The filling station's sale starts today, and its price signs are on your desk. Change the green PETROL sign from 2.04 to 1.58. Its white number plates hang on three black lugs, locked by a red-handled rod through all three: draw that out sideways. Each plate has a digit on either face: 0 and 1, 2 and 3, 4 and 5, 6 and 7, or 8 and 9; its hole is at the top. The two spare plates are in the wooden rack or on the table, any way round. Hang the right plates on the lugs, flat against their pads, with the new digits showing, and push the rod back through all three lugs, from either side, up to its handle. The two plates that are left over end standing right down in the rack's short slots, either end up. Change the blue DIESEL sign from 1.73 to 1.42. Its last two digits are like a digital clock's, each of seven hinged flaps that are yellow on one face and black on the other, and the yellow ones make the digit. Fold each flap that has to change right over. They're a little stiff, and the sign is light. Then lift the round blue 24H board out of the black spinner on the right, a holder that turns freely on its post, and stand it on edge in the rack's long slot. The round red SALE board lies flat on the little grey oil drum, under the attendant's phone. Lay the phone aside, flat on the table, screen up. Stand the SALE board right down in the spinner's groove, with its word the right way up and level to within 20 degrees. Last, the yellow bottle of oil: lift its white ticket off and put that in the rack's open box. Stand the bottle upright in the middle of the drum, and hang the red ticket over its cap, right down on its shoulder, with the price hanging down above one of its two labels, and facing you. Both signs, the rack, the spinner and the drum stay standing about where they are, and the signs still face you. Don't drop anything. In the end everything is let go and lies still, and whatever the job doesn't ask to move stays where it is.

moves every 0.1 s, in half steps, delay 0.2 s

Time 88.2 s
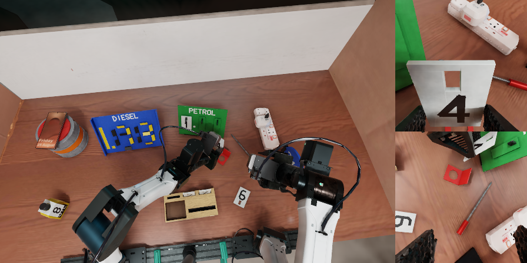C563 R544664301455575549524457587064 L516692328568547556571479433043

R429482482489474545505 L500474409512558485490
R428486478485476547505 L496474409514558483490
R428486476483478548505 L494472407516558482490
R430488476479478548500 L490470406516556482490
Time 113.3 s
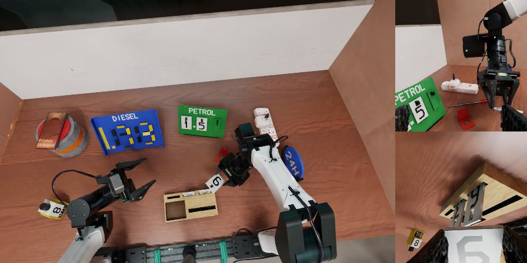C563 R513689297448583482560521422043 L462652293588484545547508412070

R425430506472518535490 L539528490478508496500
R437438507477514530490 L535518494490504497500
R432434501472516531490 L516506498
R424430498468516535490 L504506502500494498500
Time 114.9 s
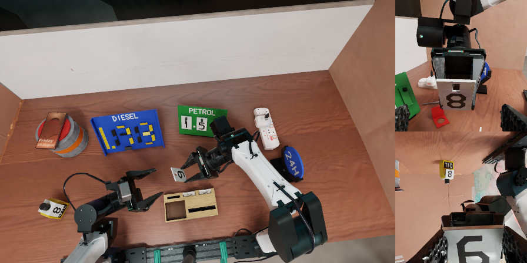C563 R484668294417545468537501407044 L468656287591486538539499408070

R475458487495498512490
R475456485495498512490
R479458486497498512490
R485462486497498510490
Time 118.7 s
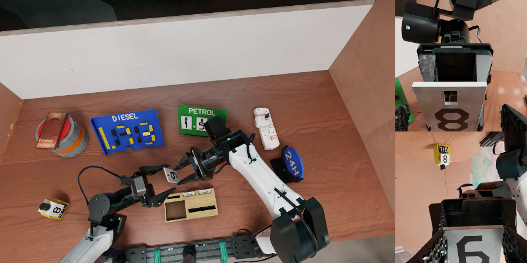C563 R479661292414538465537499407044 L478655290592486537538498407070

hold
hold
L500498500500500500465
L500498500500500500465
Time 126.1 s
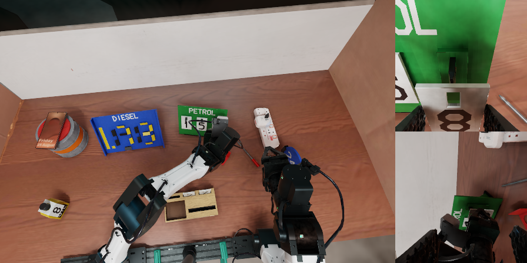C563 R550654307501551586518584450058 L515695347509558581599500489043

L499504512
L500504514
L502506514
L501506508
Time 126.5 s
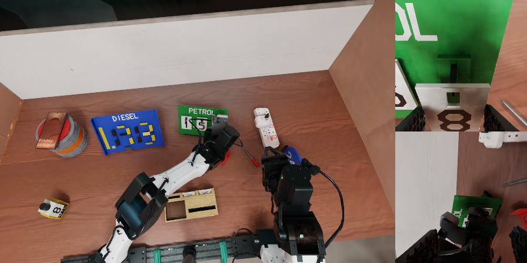C563 R550654307501551586518584450058 L515695349508558581599501489043

L502504504
hold
hold
hold
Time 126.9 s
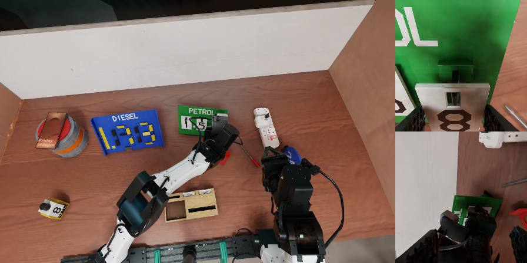C563 R550654307501551586518584450058 L515696351508558581599501490043

L502504500
L502504500
L502504498
L504502498
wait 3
L502502504
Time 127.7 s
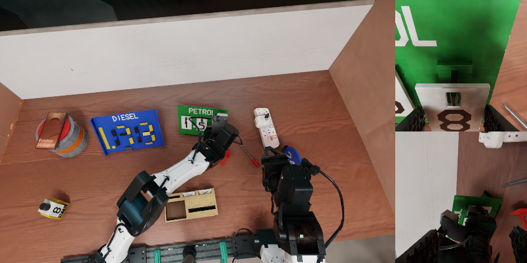C563 R550654307501551586518584450058 L515696351509559581599501489043

L501504510
L501504510
L499502512
L500504514
L501502512
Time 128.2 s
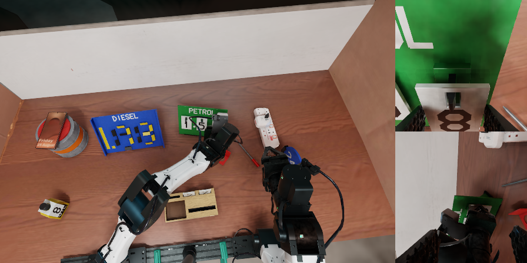C563 R550654307501551586518584450058 L516697352509559581599500489043

L501504512
L500504514
L501502510
L499502506
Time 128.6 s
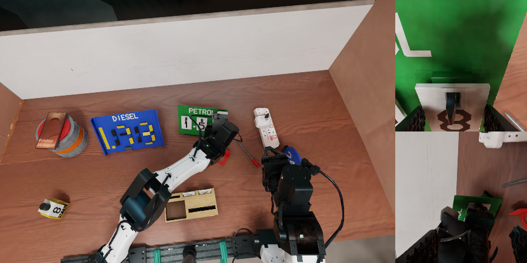C563 R550654307501551586518584450058 L516697354509559581599500489043

hold
hold
hold
R512500505495494491500 L498488498502500500516
R523500511488488481500 L497478492504498500516
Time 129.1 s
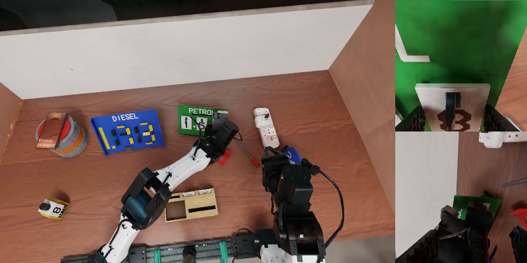C563 R550654307501551586518584450058 L516698355509559581599500489043

R530508517481480470500 L496470479504498500510
R528506521480472464500 L495462467
R522502518484466460500 L486446446
R520502516484462460500 L476428427
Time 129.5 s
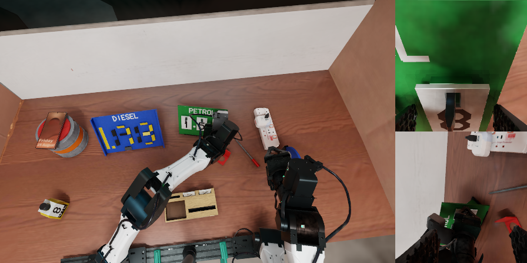C563 R555658308503559581526578443058 L516698355509559580599501489058

R515498512486464464500 L458410439507496493500
R511494513489466469500 L442406460509494489500
R507492511493468471500 L426418476507490487500
R505486509496476477500 L437444487505492488500
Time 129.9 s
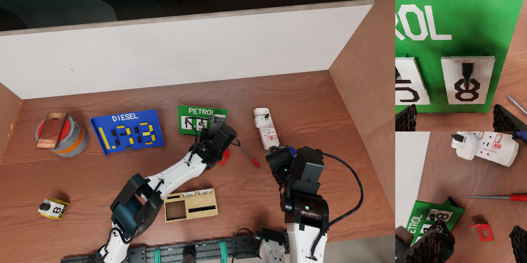C563 R559663310502568573547564439058 L512692347508560580599502488058

R505488509494478479500 L434446495503490488500
R507490511494478481500 L434442495503492488500
R509492511492478479500 L428432494503490488500
R507490509496482483500 L438438493503492490500
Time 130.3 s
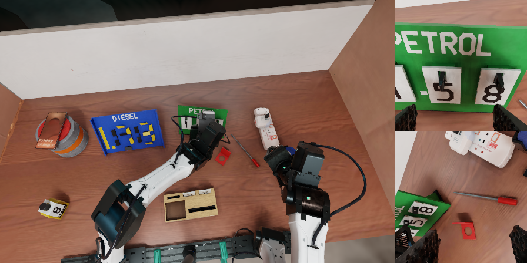C563 R559666311500573568561554442058 L502684347507558581600499493058

R509492509494480481500 L436446495501492490500
R513494509490478479500 L430458494497492492500
R515498512488478477500 L422462496495490491500
R509502513489470475500 L418456495497488490500
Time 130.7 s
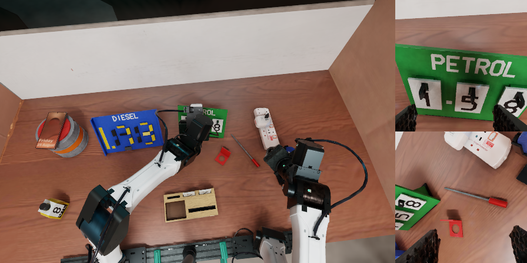C563 R560668311499577563570546445058 L492676349504557582600495498058

R505504513487464472500 L418450491499488490500
R505498511490472477500 L443460486501492490500
R507500513488470477500 L470474483501496492500
R505502513487466474500 L490488479
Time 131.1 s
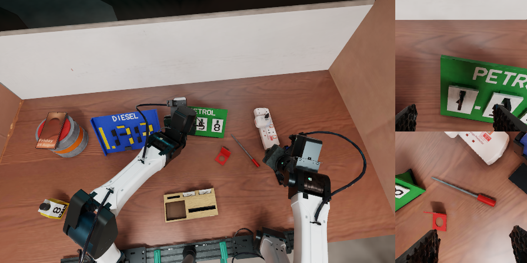C563 R560673312497583556581534453058 L479671352500559581600493505058

R502510514485458472495 L494496479
R500514514483454472495 L494494481
R498512514483454474500 L494492481
R498512516483452474500 L496490485
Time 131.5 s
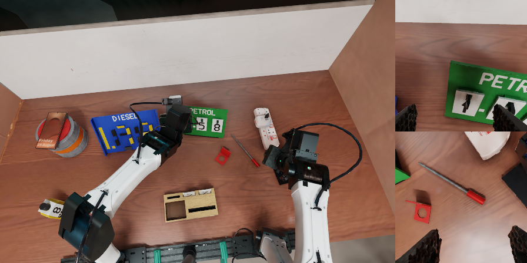C563 R561677312497588547591522464055 L477670351500559581600492505058

R498512516483452474500 L497488490
R498514516484450476500 L501494494
R498516516484450476500
R496516516482450478500 L502504498
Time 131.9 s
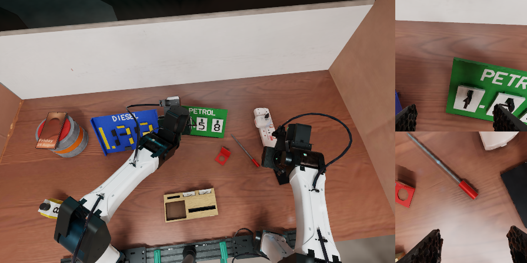C563 R560682312496594535598510484054 L476668350501559581599490506058

R496518518482448478500 L502504498
R498518520482448480500
R498520520484448482500
R496522520484448482500
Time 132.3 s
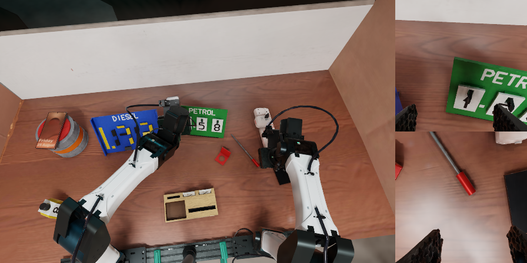C563 R559688313497597523600501508054 L476669349501559581599490506058

R498526522482448484500
R500528522481448486500
R501536524481450488500
R502538522483454490500
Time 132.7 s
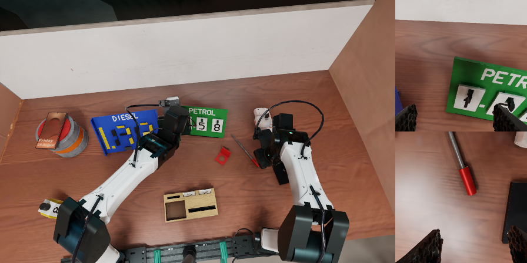C563 R559694314498599511595498533054 L476669349501559581599490506058

R500532520485462492500
R500526520493472493500
R500520520498480496500
R500518520500486496500
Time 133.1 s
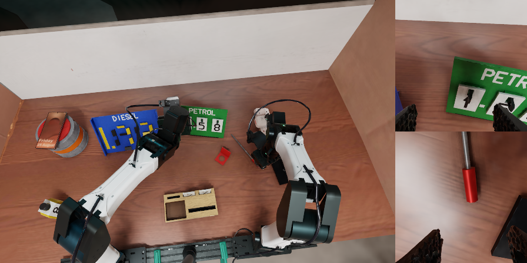C563 R559702315500600500586500551054 L476669349501559581599490506058

R501520512496488496500
R499522508496490498500
R497520506496492498500
R498522504494492497500
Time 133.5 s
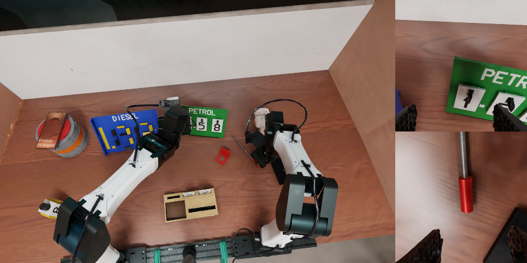C563 R560704317501600501583499556054 L476669349501559581599490506058

R498526500492492497500
R496522500494494497500
R496514498494494497500
R494512495494496497500
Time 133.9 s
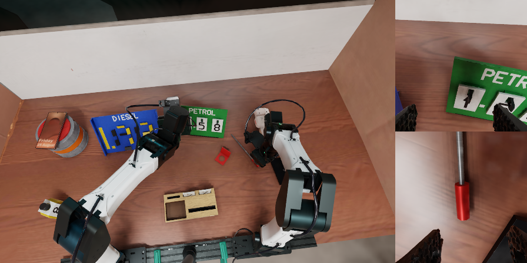C563 R560706319501600501582499558054 L476669349501559581599490506058

R496510496494496499500
R496510496494496499500
R496510496494496499500
R496508496
R496502498
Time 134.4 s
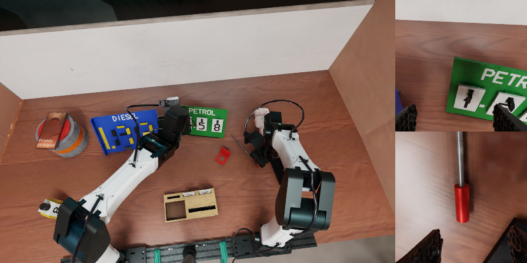C563 R560707319501600500581499559054 L476669349501559581599490506058

hold
hold
hold
R498516498500504500500
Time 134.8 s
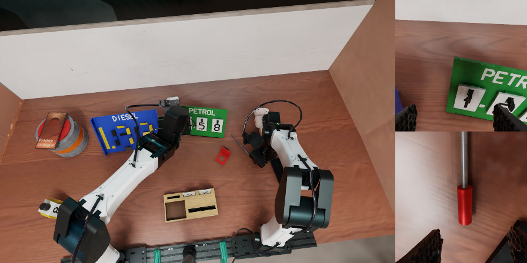C563 R560708318501600499580500560054 L476669349501559581599490506058

R494528495500508500500
R493532489500510500500
R495532489498510500500
R497526494500510500500
R498524498500510500500
R498518496500508500500
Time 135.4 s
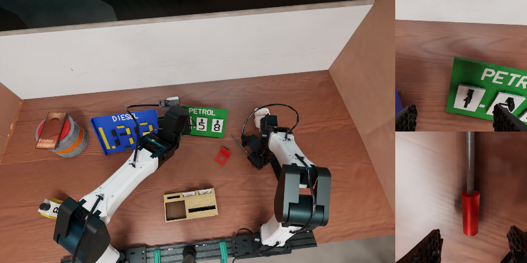C563 R559713317502600498581500559054 L476669349501559581599490506058

R498518496500506500500
R498518496
R498522496
R500520496
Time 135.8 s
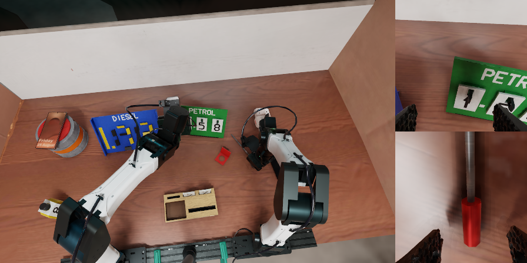C563 R559715317502600499582499557054 L476669349501559581599490506058

R500514496
R500508496
R500504498
R500504498
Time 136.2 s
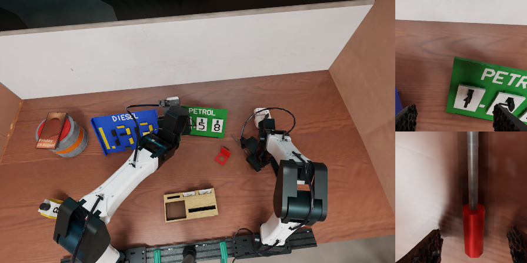C563 R558717317502600498582500557054 L476669349501559581599490506058

hold
R500504498
hold
hold
hold
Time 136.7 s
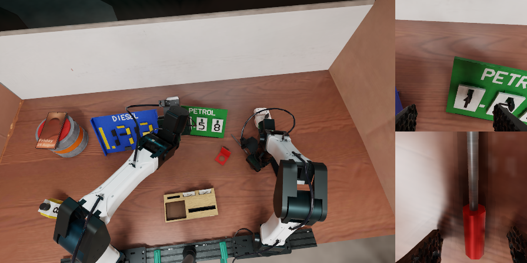C563 R558718317502600498582500557054 L476669349501559581599490506058

hold
R500500500500500500460
R500498500500500500460
R500498500500500500476
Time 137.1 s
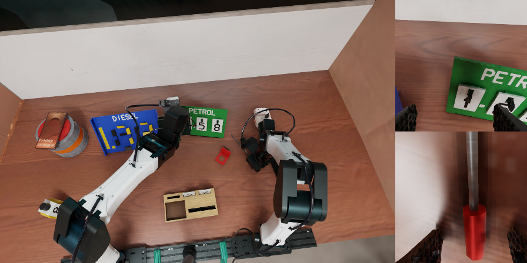C563 R558718317502600498583500556043 L476669349501559581599490506058

R500498500500500500493
R500498500500500500494
R500500500500500500494
hold
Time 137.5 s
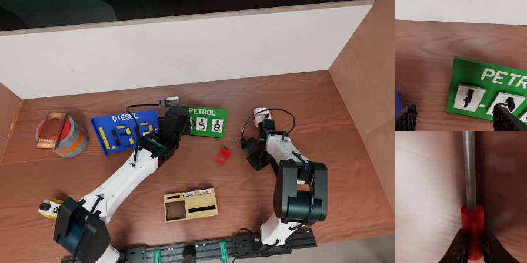C563 R558718317502600498583500556014 L476669349501559581599490506058

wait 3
R501470506504500500490 L502510498504510496500
R503440510508498499490 L507518495507520495500
R504428517510498499490 L507518489507524495500
R505420525526490501490 L513520491511534491500
R503420525536484502490 L517524496515540488500
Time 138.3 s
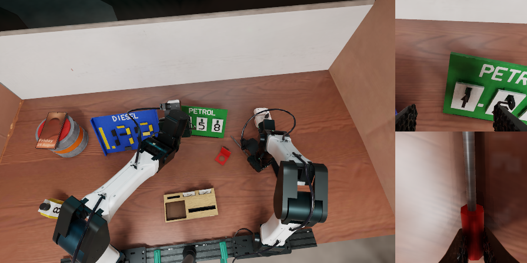C563 R558716314501600495583501556014 L477673349505557582599488502058

R502432518540478500490 L519550492513546491500
R502452514540474498490 L524570486508548497500
R503472508528476499490 L524560486506540501500
R505478509528474497490 L524562482508542501500
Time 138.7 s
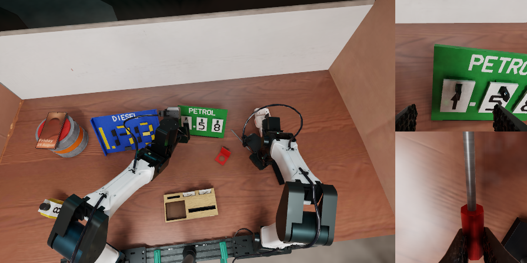C563 R558706318503599512579490560014 L479679349523548585597482484058

R506476519537472494490 L522564480514544500500
R508472523541470490490 L519568472518548500500
R507470525541468488490 L518570464518550502500
R507472525540468486490 L517566456520550504500
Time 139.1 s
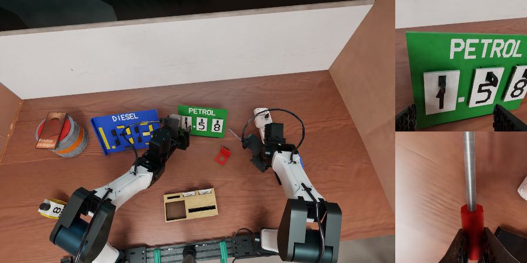C563 R559705320504595530571476566014 L482685347540537584591481464058

R507474525540468484490 L517558452524550505500
R509472525538468480490 L516556447525550507500
R509470525539470478490 L514558445527548509500
R511468527537472476490 L515552453525544507500
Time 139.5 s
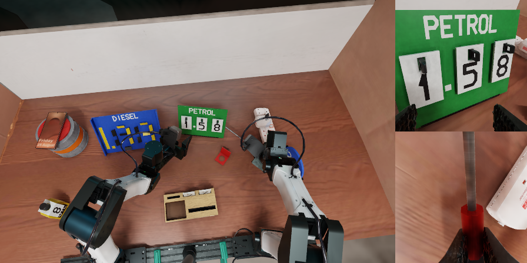C563 R560702326505585552558455567014 L484692342558523578581487443058

R511468527537472474490 L516544462525540507500
R511472529535474472490 L511530475515530506500
R509476527533474471490 L506522483506520505500
R509474529531476469490 L503512490504512502500
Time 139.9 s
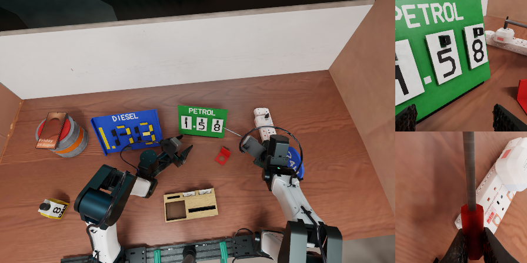C563 R562699332507571571543434562014 L486697337572512568569498428058

R509474531531476469490 L501508494502508502500
R512478538530480467490 L498512496
R512486538526482469490 L496512498
R511494527517486476490 L496512498
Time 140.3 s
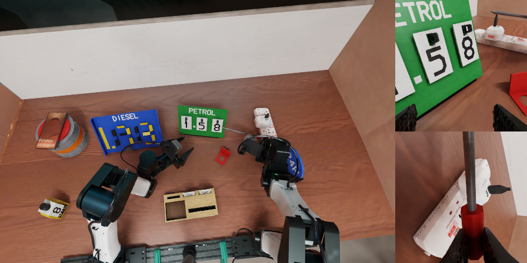C563 R563693339508551585525416548014 L487698335576511564565500424058

R512502521510490483490 L498508500
R510502521507492487490
R510502523507494489490
R510498523507496491490
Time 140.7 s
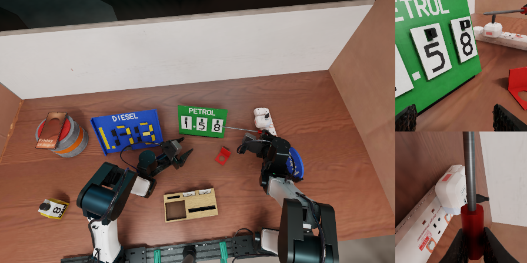C563 R564692344508541591512409540014 L486699335577512563564500423058

R512492523509496493490
R511486525511496493490
R511484527511496493490
R511482527511498493490
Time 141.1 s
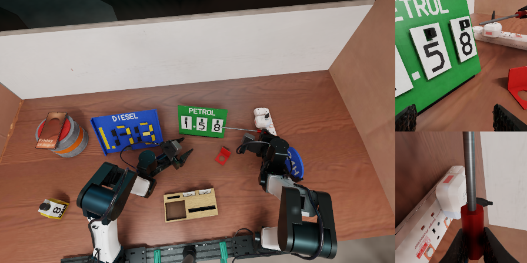C563 R565694346508539592508408538014 L486699335577512563563500423058

R511478525511498495490
R512474523511498495490
R512472521508498497490
R510470519508498497490
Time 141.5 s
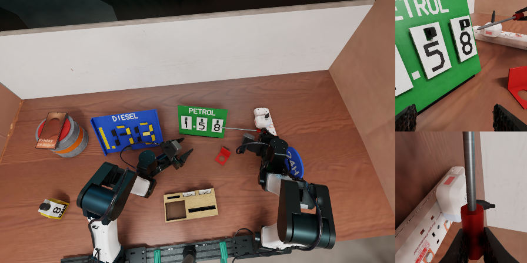C563 R565696348508538592506407537014 L486699335577512563563500423058

R510470519508498497490
R510472519508498497490
R508476515506500497490
R503486508
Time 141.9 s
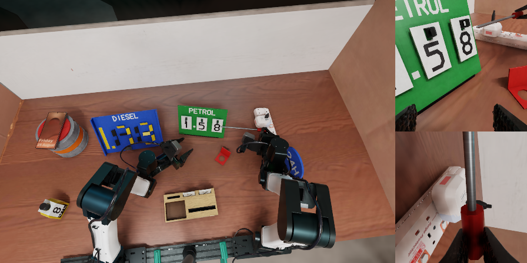C563 R566694349508536593505407536014 L486699335577512563563500423058

R502494504
hold
hold
hold
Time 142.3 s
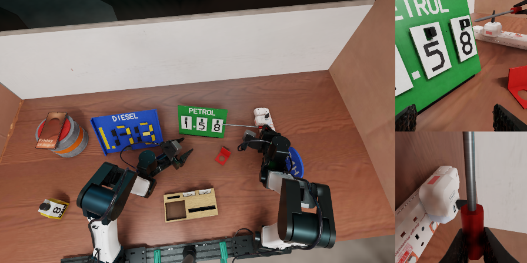C563 R566692350508534594504406534014 L486699335577512563563500423058

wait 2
R494500499
R488500501500504500490
R486500500
R486500500500506500490
R484498500500506500490
R488498499500506500490
R492498499
R494498499
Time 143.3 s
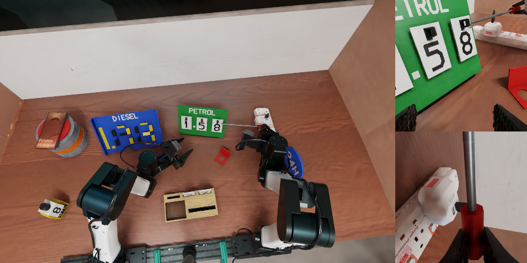C563 R565692351510534594503406534014 L486699335577512563563500423058

R494498499
R492498499
R492498499
R494498499
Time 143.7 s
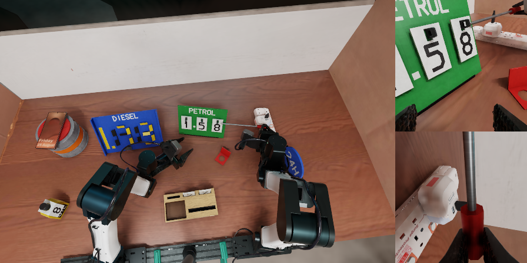C563 R565692351511534593503406534014 L486699335577512563563500423058

R496498498
hold
hold
hold
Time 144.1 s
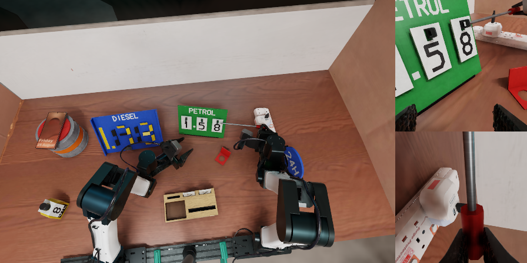C563 R564692351511534593504406534014 L486699335577512563563500423058

hold
R494498499
R490498499
R486500498
R486500498
